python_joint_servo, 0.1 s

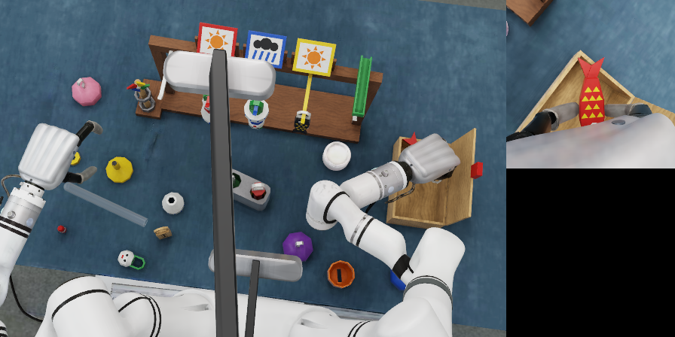R joints 42 -125 52 -77 -28 114 -83, 393 -318 87, 29 -11 -95, 56 -78 27, 29, tips -2 93 126, -16 119 151, -14 79 81, -30 80 71, -46 83 61. L joints 40 -102 -88 -102 -154 42 -73, 298 327 240, 33 -59 -73, 87 -11 48, 62, tips 3 79 136, 19 135 150, 18 80 81, 34 81 71, 54 79 71. Camera -4 -1 1354, 26 3 -97, 11 -99 0
right.servo_j([0.737, -2.180, 0.908, -1.336, -0.490, 1.981, -1.450])
right.gripper.move(0.029)
right.move_thumb(-0.002, 0.093, 0.126)
right.move_index(-0.016, 0.119, 0.151)
right.move_middle(-0.014, 0.079, 0.081)
right.move_ring(-0.030, 0.080, 0.071)
right.move_little(-0.046, 0.083, 0.061)
left.servo_j([0.696, -1.784, -1.536, -1.785, -2.689, 0.739, -1.282])
left.gripper.move(0.062)
left.move_thumb(0.003, 0.079, 0.136)
left.move_index(0.019, 0.135, 0.150)
left.move_middle(0.018, 0.080, 0.081)
left.move_ring(0.034, 0.081, 0.071)
left.move_little(0.054, 0.079, 0.071)

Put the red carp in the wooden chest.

right.servo_j([0.750, -2.178, 0.940, -1.329, -0.464, 1.999, -1.448])
right.gripper.move(0.000)
right.move_index(-0.016, 0.118, 0.151)
left.gripper.move(0.061)
left.move_index(0.019, 0.136, 0.150)
